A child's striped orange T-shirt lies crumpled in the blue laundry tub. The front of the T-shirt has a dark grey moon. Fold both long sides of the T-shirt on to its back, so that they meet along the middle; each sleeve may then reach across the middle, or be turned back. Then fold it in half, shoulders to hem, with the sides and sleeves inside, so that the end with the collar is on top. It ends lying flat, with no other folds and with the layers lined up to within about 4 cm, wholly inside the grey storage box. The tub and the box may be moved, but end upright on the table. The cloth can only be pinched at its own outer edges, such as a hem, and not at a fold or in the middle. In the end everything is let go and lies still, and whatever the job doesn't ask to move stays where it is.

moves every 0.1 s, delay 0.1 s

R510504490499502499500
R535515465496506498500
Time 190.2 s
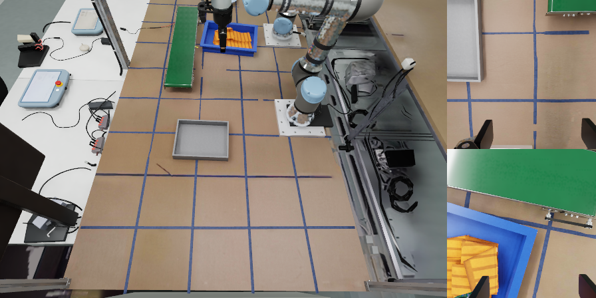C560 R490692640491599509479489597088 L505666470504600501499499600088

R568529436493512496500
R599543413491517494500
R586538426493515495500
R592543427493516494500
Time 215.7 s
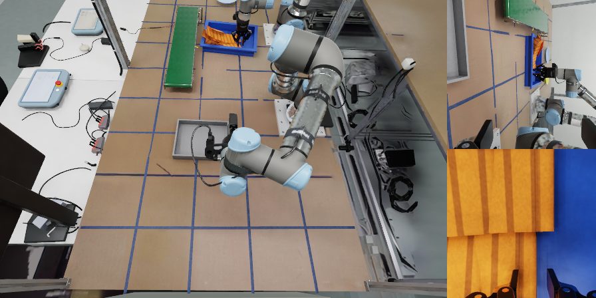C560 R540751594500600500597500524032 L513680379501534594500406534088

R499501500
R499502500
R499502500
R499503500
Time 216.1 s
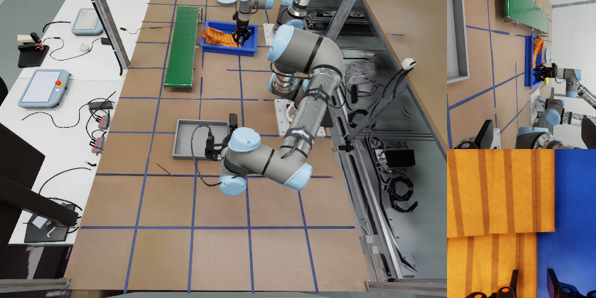C560 R539751594500600500597500523032 L513680379501534594500406534088

R499503500
R500504500
R500503500
R501504500
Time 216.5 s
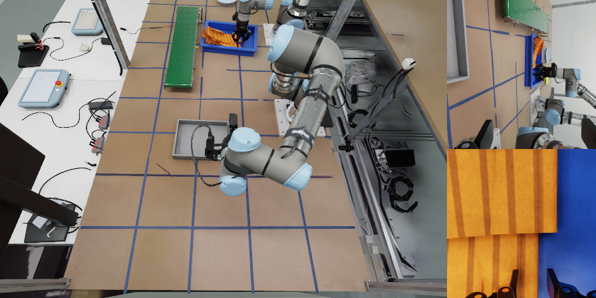C560 R539752594500600500597500523032 L513680379501534594500406534088

R501504500
R501504500
R501504500
R501504501
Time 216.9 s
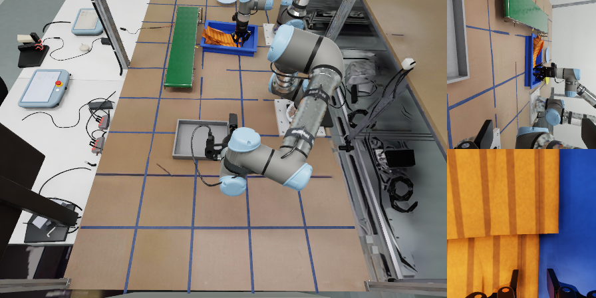C560 R539753594500600500597500523032 L513680379501534594500406534088

R502505501
R502504501
R502504500
R501504500
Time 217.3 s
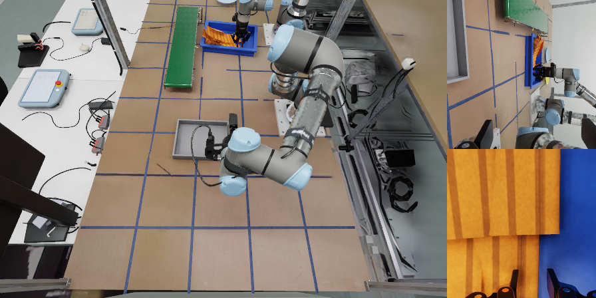C560 R539754594500600500597500523032 L513680379501534594500406534088

R501504500
R501505500
R501505500
R500500500
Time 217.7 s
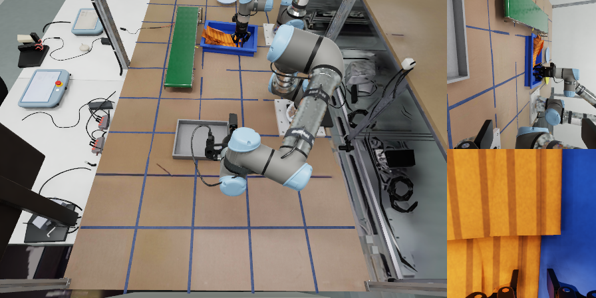C560 R538754594500600500597500523031 L513680379501534594500406534088

R500500500
R501499500
R501498500
R501497500
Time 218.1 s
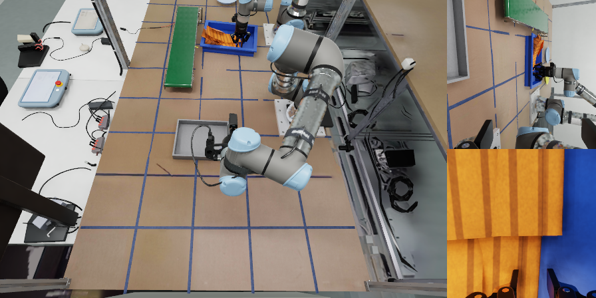C560 R538754594500600500597500523031 L513680379501534594500406534088

R501498500
R501498500500500501469
R501498500500500501469
R501499500500500501469
